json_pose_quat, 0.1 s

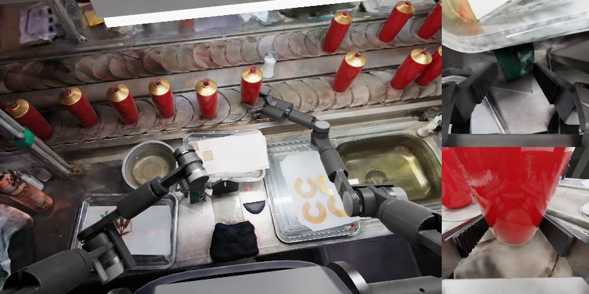R 768 -176 192, 68 67 -31, 70 -71 -1, 73. L 377 70 162, -5 -1 -100, -29 -96 2, 60. Camera 70 15 1171, 44 -5 -90, -11 -99 0
{"right": {"position": [0.768, -0.176, 0.192], "rotation": [0.226, -0.749, -0.303, -0.544], "gripper": 0.073}, "left": {"position": [0.377, 0.070, 0.162], "rotation": [0.008, 0.989, -0.148, -0.024], "gripper": 0.060}}

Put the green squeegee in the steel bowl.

{"right": {"position": [0.765, -0.175, 0.186], "rotation": [0.228, -0.751, -0.303, -0.541], "gripper": 0.075}, "left": {"position": [0.377, 0.069, 0.162], "rotation": [0.008, 0.989, -0.149, -0.024], "gripper": 0.052}}
